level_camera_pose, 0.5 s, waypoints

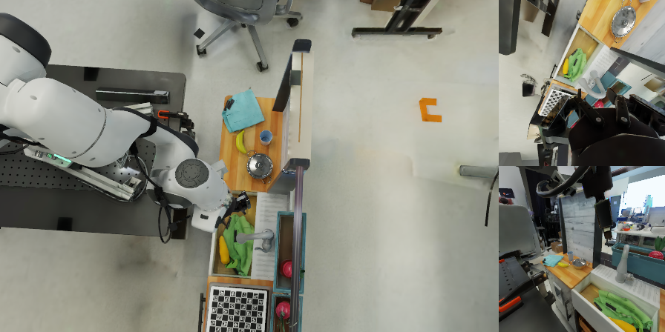R -45 1041 80, 22 96 -19, 88 -11 47, 65. Camera 1318, 0 98 22, 100 0 0
R489760270522596481588489547065

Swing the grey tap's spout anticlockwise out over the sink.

R483753274524595481588488547089
